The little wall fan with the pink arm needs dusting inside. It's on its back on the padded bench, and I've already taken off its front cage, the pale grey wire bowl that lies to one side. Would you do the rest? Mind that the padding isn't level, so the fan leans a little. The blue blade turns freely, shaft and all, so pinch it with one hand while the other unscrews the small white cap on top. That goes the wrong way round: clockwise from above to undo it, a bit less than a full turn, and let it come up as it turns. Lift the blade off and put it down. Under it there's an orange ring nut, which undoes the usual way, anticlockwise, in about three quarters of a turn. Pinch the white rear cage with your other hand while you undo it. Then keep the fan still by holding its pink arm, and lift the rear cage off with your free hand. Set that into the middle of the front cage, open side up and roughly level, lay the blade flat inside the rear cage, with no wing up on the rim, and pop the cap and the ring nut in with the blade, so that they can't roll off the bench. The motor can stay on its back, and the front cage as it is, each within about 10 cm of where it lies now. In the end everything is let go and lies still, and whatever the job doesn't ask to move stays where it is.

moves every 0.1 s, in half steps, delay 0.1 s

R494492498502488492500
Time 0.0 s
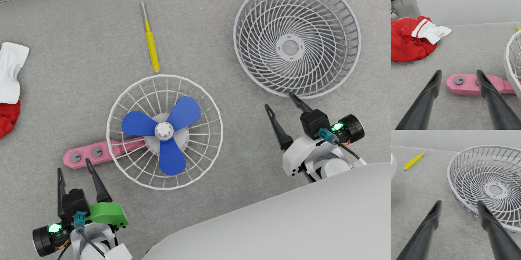C578 R533681301456527586589498546041e565655226 L453679274466524591594507533041e479655197

R486484498505476485500
R471478493509456471500
R457474491514440461500
R447476490518432455500
R439480487517426451500
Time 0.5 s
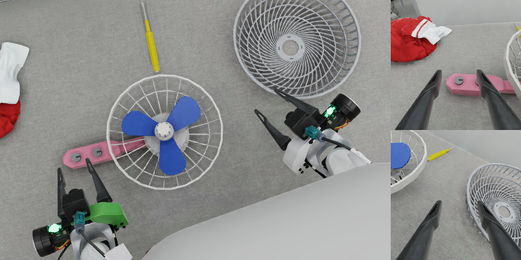C578 R526677299435535567563475574041e570654232 L453679274466524591594507533041e479655197

R439484487517428453500
R442486490518430455500e514470590
R440490490517428453500e501462599
R440492490518426449500
R442490492519430453500
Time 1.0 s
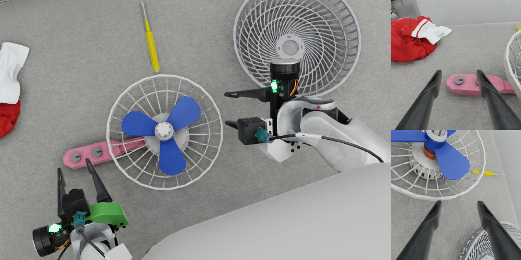C578 R510674294424561523487451586041e572647253 L453679274466524591594507533041e479655197

R449492495518434457500
R465492499514452469500
R475492500511468478500
R486498498505484489500
R496498501503496497500
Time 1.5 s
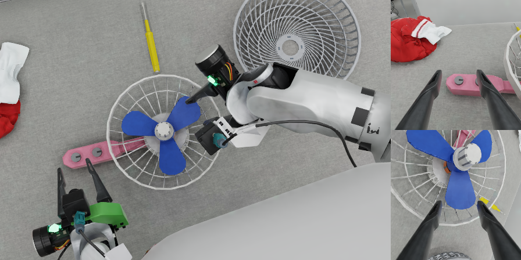C578 R499673293440580500439454564041e563631272 L453679274466524591594507533041e479655197

hold
hold
hold
R492506500
R484514497498498499500
R473530494
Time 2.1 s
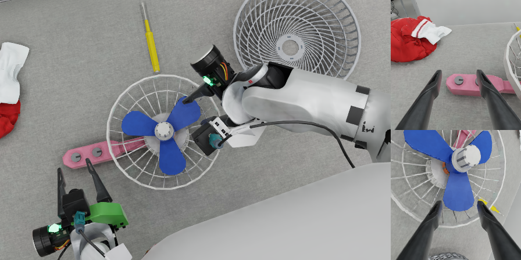C578 R498674293440580499438454563041e561630272 L453679274466524591594507533041e479655197

R464540493499498502500
R469538492497498503500e451496497 L520494504490504497500e484498491
R476530495494500505500e459494498 L539488508481510494500e484498491
R488514498486506517500 L577476516465522491500
R494508492475510532500 L605466520450528486500
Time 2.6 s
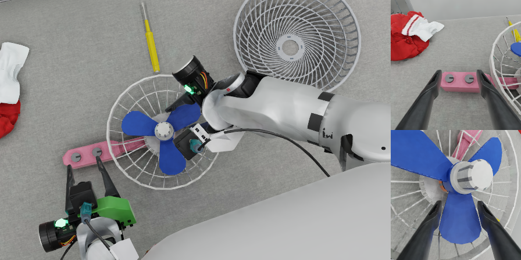C578 R491682291436577496440454565041e551631271 L459677276473536589596508527041e478655197

R502506494478512531500 L622456526447532483500
R504502495482510524500 L628452527445532483500
R503502499490506513460 L595460524460524487500e495496576
R502504501497502503460 L560470517477516493500e480492557
R499502497500500500472 L523488507490508499500
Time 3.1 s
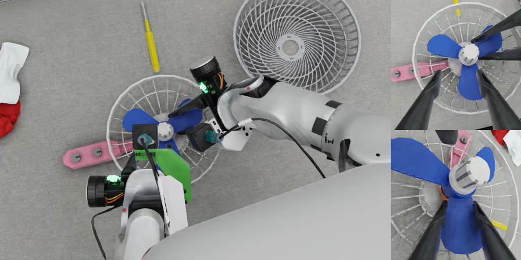C578 R491682290421561491455453576028e552634269 L486669281499573568600500501041e480655209

R501502498500500500472 L505496504
R501502498500500500472
hold
hold
L501510509500500500490
L503520518500500500490
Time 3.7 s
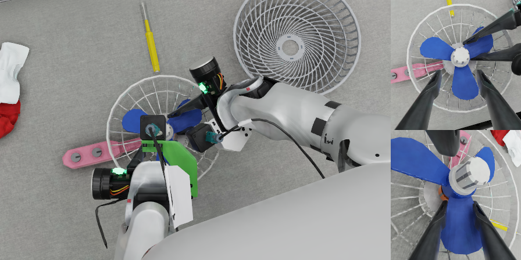C578 R491682290421561491455453576028e552635269 L487668282500575566600500499039e478654212

L505526525501500498495
L504530528e482492524
L502522521e474492521
L496512511
L499506504499500502468
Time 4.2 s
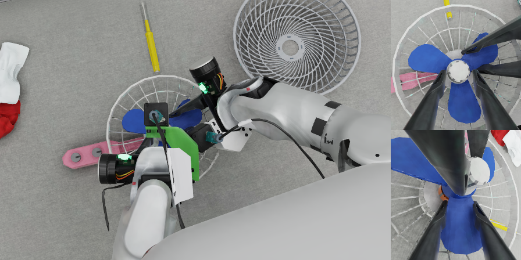C578 R491682290421561491455453576028e552635269 L488675287501575566600499499032e476653216

L499502502500500500468
L500500500500500500480
L500500500500500500480e489498503
L502500501500500500480e489498503
hold
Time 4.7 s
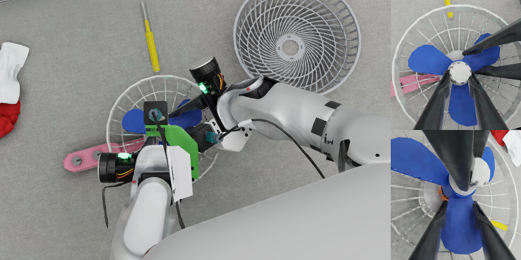C578 R491682290421561491455453576028e552635269 L488675287500575566600500500021e475653217

L502500501500512500490
L502500501499522502490
L501500498499540504490
L503500499501556504490
L501500498500562506490
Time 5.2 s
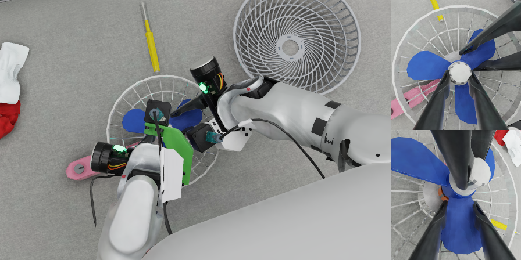C578 R491682290421561491455453576028e552635269 L488675287514575565597502476021e470651218

L501500498500564506490
L501500498500568506490
L500500500500570508490
L500500500500568508490
L501500498498564506490
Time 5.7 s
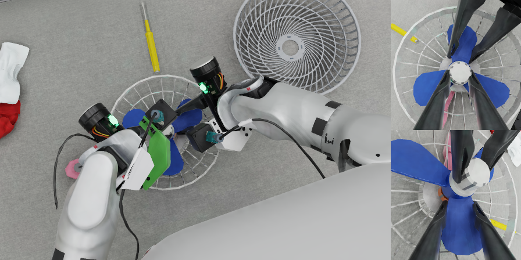C578 R491682290421561491455453576028e552635269 L489675287546576545564507423020e460644224

L499500497498562506490e447412563
L496502499500562508490
L494502498500550508490e485390575
R499502496 L489502496498542508490e506408563
R497502495 L489502496498524506522e510438541
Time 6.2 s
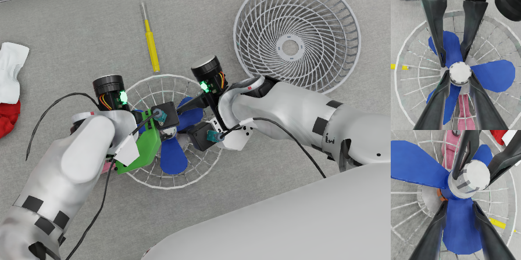C578 R491682291421561491455453576027e552635269 L490675287559578521522509403020e453628238

L490500499500510506522e507466519
L491496503501486503517
L492494506503468499500
L491494503499434496500
L489496503499402491500
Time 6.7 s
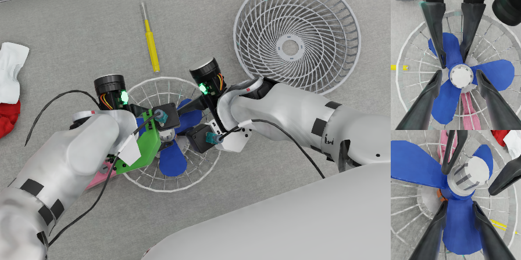C578 R491682290421561491455453576027e552635269 L490674287557578525531509405040e452621241

L487500500499400491500
L489502496497436495500
L489504495497432495500
L485504502498404493500
L491506495497392489500
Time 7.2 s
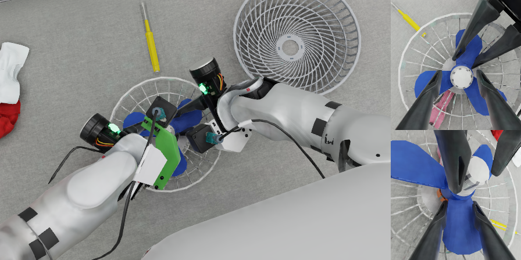C578 R491682290421561491455453576027e552635269 L489673288529575560587505452040e449626234

L495508494496420492492
L495516490495446490492e558592447
L492514491495474494500
L496510492496492499500
L494504498
